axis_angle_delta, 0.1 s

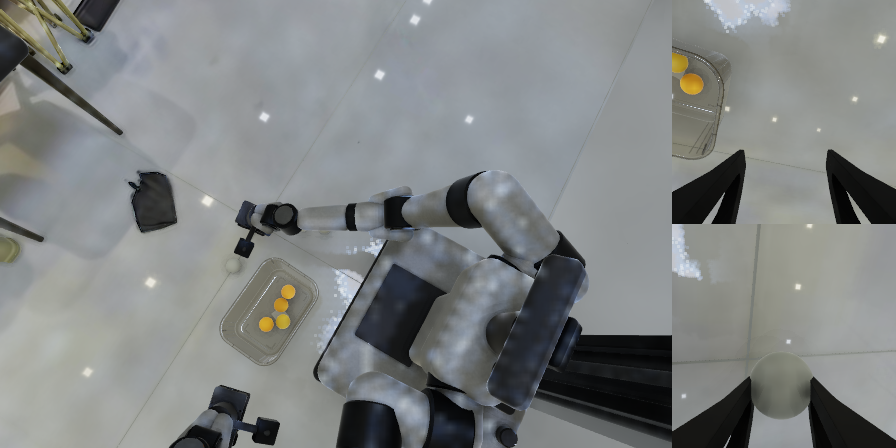R 561 -22 64, 35 7 -94, 92 16 35, 33. L 300 367 279, 0 1 -100, -26 96 1, 53. Camera 193 118 1239, 13 -21 -97, -86 -51 0

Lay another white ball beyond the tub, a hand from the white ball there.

right position: -0.5 0.7 -1.8; rotation: -0.07 -0.86 -0.50 1.1; gripper: 2.9
left position: 0.0 0.0 0.0; gripper: 5.3
